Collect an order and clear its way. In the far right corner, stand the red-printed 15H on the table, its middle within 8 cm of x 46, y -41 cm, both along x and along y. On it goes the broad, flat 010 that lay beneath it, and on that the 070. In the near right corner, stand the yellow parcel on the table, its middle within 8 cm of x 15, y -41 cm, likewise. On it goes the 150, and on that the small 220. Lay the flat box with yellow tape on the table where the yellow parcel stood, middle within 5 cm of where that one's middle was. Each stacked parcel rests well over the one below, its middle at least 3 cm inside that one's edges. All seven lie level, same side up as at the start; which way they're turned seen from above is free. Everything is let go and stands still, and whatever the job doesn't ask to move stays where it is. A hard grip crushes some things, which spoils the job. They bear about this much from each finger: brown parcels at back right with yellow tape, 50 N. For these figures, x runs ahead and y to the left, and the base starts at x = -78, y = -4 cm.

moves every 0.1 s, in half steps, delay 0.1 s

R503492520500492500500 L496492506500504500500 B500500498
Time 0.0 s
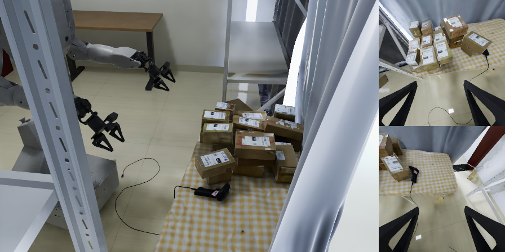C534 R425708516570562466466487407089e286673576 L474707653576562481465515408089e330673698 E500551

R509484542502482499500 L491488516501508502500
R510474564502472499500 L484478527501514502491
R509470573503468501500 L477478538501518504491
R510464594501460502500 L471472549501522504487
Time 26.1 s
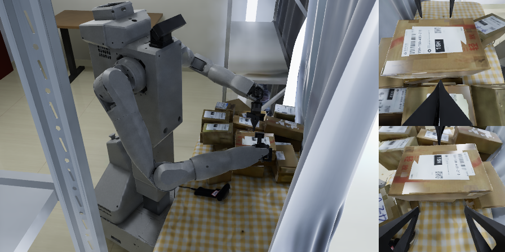C534 R583757562509567574599502486089e474726491 L588756610487570430402499518000e508703711 E500551

R505510539 L501510467
R499492552506494499500 L494494464490500499500
R491484555513492499500 L492484467484502501500
R490482548515492498500 L489482471484504501500
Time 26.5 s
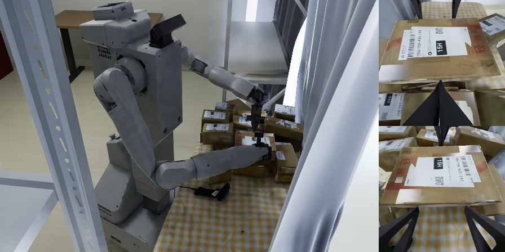C534 R584758567509566574599501487089e475727494 L589758607488569429401500517000e509706709 E500551

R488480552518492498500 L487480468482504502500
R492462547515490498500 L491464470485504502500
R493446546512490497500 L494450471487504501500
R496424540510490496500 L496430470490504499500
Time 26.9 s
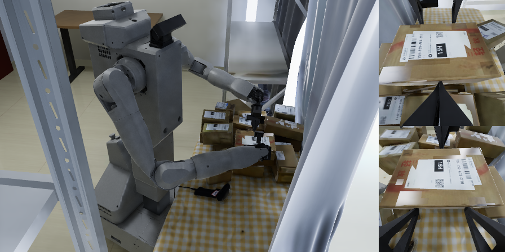C534 R583757568508563577599503487089e475728495 L588755606486566426402500518000e508707708 E500551

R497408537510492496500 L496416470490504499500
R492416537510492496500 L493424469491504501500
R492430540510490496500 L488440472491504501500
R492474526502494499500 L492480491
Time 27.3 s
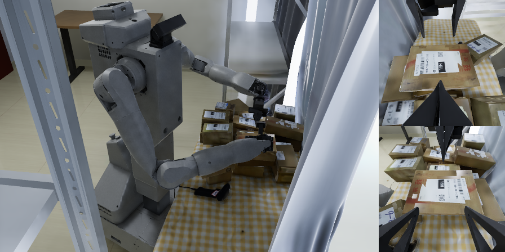C534 R583742572506560580600502491089e478725494 L588740601485562423402501520000e510705709 E500551

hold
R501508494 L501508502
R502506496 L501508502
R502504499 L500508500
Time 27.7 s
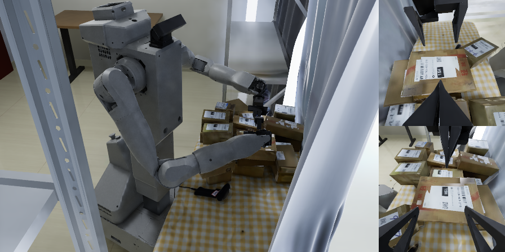C534 R582740574504559580600502493089e479725495 L587738600485562423402502520000e511705709 E500551

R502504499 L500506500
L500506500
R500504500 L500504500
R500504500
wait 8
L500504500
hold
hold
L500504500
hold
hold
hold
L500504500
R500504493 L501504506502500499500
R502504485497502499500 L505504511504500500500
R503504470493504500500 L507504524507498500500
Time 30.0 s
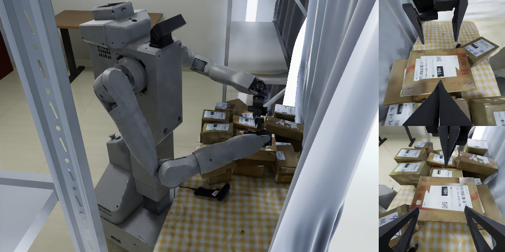C534 R582740574505560580600502493089e479725494 L587739600485562423402501520000e511704709 E500551

R503506458490506499500 L510502531509498499500
R503502456490508499500 L513504537511498498500
R503502456492508498500 L509508534511498498500
R502516466493506500500 L508520528509498499500
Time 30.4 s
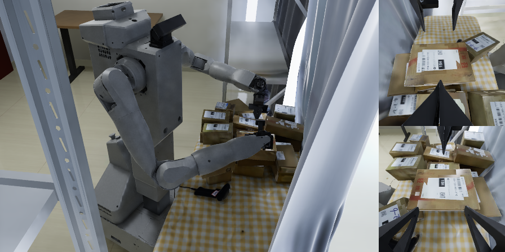C534 R583740567509564576599501488089e478724491 L589739606487567427402501519000e510702711 E500551

R503528475496504500500 L504530521507498500500
R500548488 L502552511
R500564496 L498566504
R495574503 L498572501
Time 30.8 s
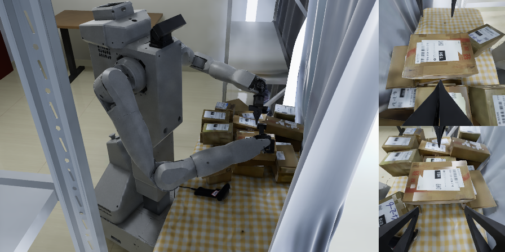C534 R584744561512566574599500484089e476724489 L590745610487570430402500518000e510701712 E500551

R494576506 L504566500
R496558505 L507550500
R499540506 L504538500
R501520521 L503518482
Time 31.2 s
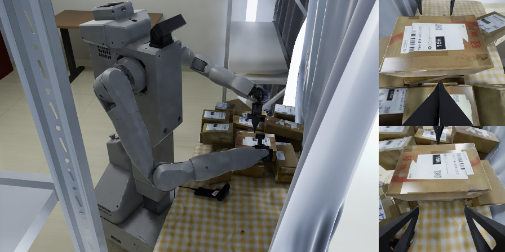C534 R584757561511567574599501484089e474726491 L590757610487570430402499518000e510704710 E500551

R504508537 L501506467
R497494553506494499500 L493492462491502501500
R489486558513490499500 L491480466484504501500
R488484550515490498500 L489480471484504501500
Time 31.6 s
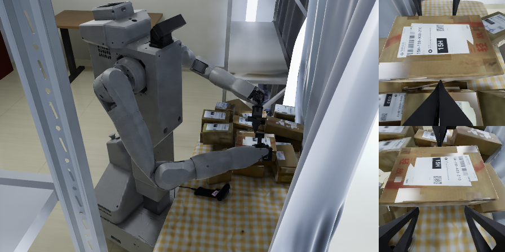C534 R585758566511566575599501485089e475727494 L590759606487569429402500518000e510706708 E500551

R487482548515490498500 L487476468482504502500
R491464543512490497500 L491460470485504502500
R492448540512490497500 L494446471487504501500
R494426536510492496500 L496426470488504500500
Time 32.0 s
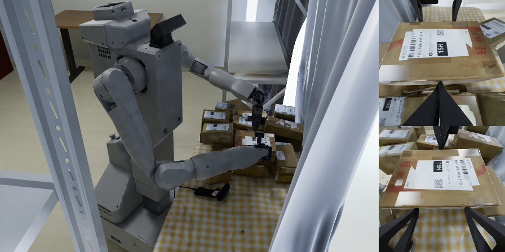C534 R584757567510563577599502486089e475728495 L589757605486566427402499518000e509708708 E500551

R494412532508492498500 L496412470490504499500
R492420533508490498500 L491422470491506501500
R490434534509490499500 L489438474491506501500
R486460539509492499500 L488464477491504501500
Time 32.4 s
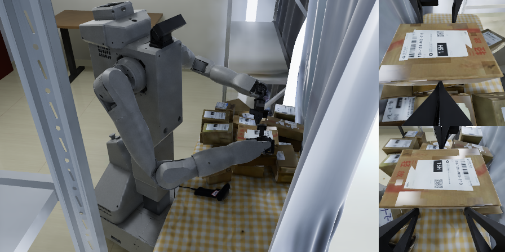C534 R585745566510563577599501486089e477725493 L591745603486566426402500519000e511705709 E500551

R486476539509492499500 L486478478491504501500
R486484539509492499500 L485486479491504501500
R485484540509492499500 L486486481492504502500
R485484540509492499500 L487486480492504502500
R486484539509492499500 L487486480491504501500
R487484541509492499500 L487486480491504501500
R487484541509492499500 L487484480491504501500
R484482535509492499500 L487484471491504501500
R483480529511492498500 L485482460491506501500
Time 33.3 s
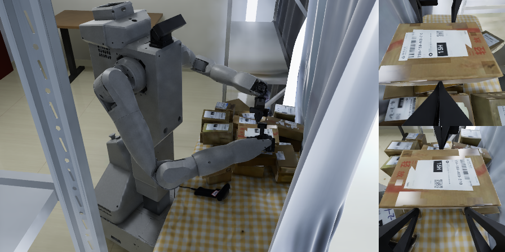C534 R585743565510563577599501486089e477725492 L591743603486566426402500519000e512705709 E500551

R482480516511492498500 L484480447489506502500
R481478512513494499500 L483476438489508502500
R481476500512494497500 L483476426488508500500
R480478491510496496500 L482474417488510500500
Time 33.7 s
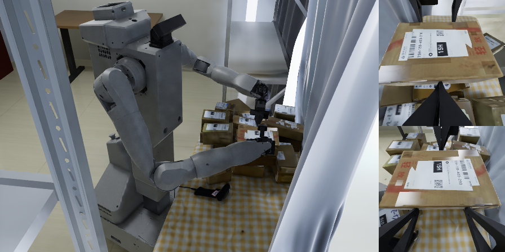C534 R584743560511563577599503484089e475724489 L590743597484566426402499520000e515706706 E500551

R481478484510496496500 L481472411490510499500
R481476481511496495500 L481470408488512500500
R482478478511496495500 L481472404489512502500
R483480475511498495500 L481472401489510502500
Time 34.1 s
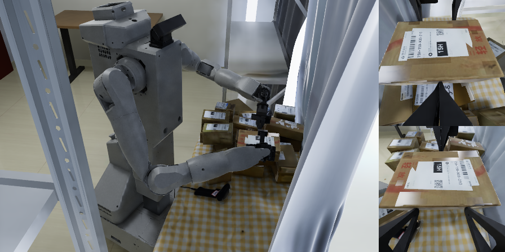C534 R582742548513563577598503481089e471724483 L589743585482566427403500524000e522709700 E500551

R482482471511498495500 L478474396489512502500
R485482467509498495500 L479474393488512503500
R482486464509498495500 L475476386488514503500
R482486459510500494500 L474476382488514503500
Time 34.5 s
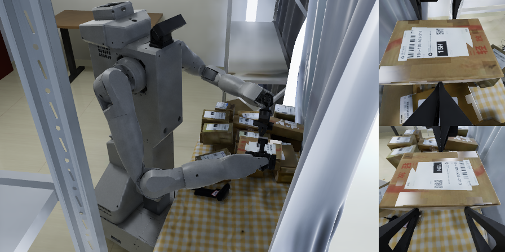C534 R580742533517563576597503476089e465723477 L589743570479567429404499528000e529714690 E500551

R481492453511502495500 L471480377488514503500
R481498450510502496500 L468486372486516504500
R481508442509502495500 L462494361487516506500
R481514434510502494500 L458498355487518506500
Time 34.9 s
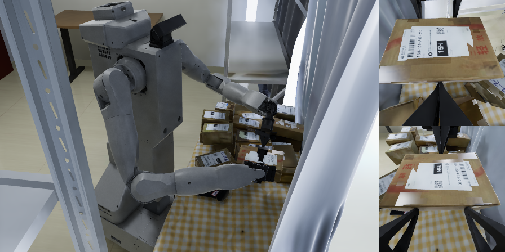C534 R577743515522562575596502471089e458722471 L588745552475567430406500533000e536720675 E500551

R478524429510504494500 L452502349487518506500
R476532430509504495500 L449506348487518506500
R478540434509506495500 L445514349487518506500
R479546435509506495500 L441518351484518505500
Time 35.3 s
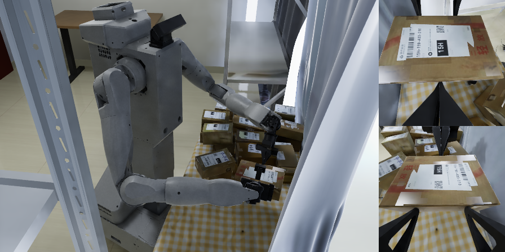C534 R572749494527561574593502464089e450720466 L585753529471567432408499539000e540727655 E500551

R480550437509506495500 L438520350484518505500
R481552439507506493500 L434522350485518507500
R485550437509506492500 L432520347485518507500
R488550435508506490500 L431518345485518507500
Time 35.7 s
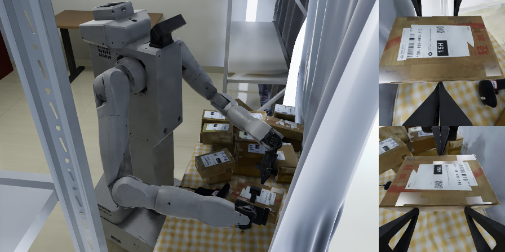C534 R565760474532561572591502458089e444720463 L581764508467567433411500545000e540731635 E500551

R490552438506508491500 L429518346485518507500
R494552440506508491500 L427520347485518507500
R500554451506506491500 L430520355485516507500
R507558458506506491500 L432522363486516508500
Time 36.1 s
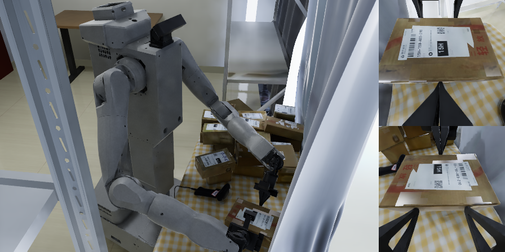C534 R559773454538561569587501451089e442719462 L577776487463566435413501550000e539731614 E500551

R518550480507504489500 L439520385485514507500
R528544497507502489500 L445520400487510506500
R534536517507498489500 L448514419485508507500
R538528528504498488500 L450510434487508506500
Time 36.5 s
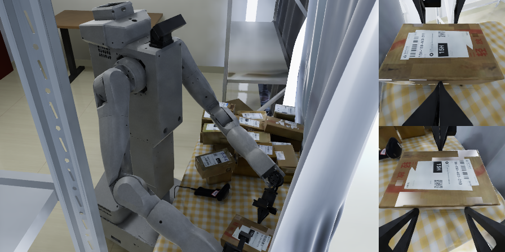C534 R554787442541562567585501447089e446719463 L574787474460565435415501553000e537729598 E500551

R543512539506496487500 L450496446487508506500
R543504544506496487500 L452486449487508506500
R531500531503496493500 L466488467495506503500
R516502518499496498500 L478496483502502499500
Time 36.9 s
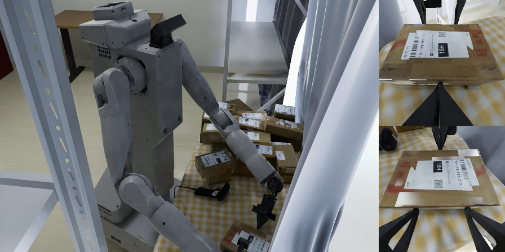C534 R554793441542562566584501446089e450719465 L574793473460565435415501553000e536728594 E500551

R516500518 L476490480
R517498520 L474486476495504503500
R517498520 L475484475493504504500
R517498520 L474484476493506504500
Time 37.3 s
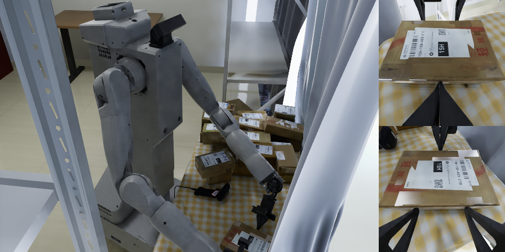C534 R554793441541563566585501447089e451719464 L574794473462568437415501553000e536728594 E500551

R517498520 L473484475493506504500
R517498520 L473484475493504504500
R517498520 L473484475493504504500
R517498520 L473484475493504504500
R497506495496498500500 L498498501500500500500
R477512467491500505500 L522512529507498496500
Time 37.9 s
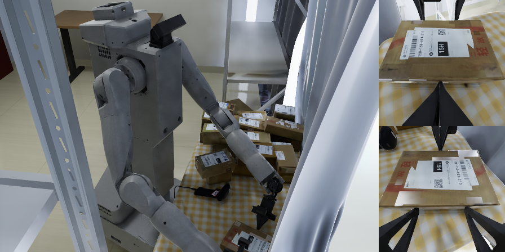C534 R554793440540564566585501447089e450719464 L574794474462568437415500553000e536728594 E500551

R475494464493500504500 L524494532507498496500
R481472469 L522476529
R486444478 L517446520
R495424491 L508426509
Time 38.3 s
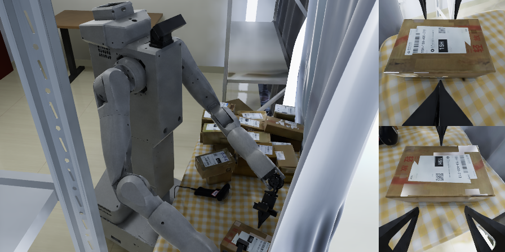C534 R551790436539567564585501447089e447717461 L576789477463570439415500552000e538728599 E500551

R505408523500496500500 L505406527
R509402546500492500500 L507398550501498497500
R521416583499488498500 L518416590506492494500
R516456561499492498500 L518464576505492497500
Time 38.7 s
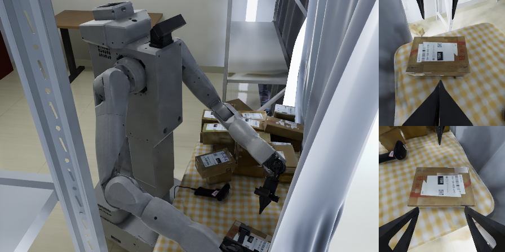C534 R553771440538567564586501449089e439715457 L576770482464571439414501552000e541728609 E500551

R520468577500490500500 L514476590507494496500
R525466602501488502500 L511466609510492496500
R538448630502482499500 L506446628509492495500
R527466582502488499500 L520470589505492497500
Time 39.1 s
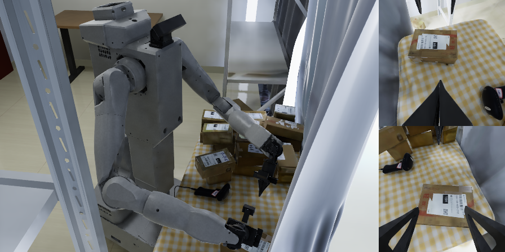C534 R557762457533567566589501455089e438715457 L577761500469575441412500548000e543729626 E500551

R529472585502488499500 L519480594507492496500
R534474604500488500500 L509474610510492496500
R540476630500484500500 L504476636511492495500
R548480647501482497500 L526490649513488494500
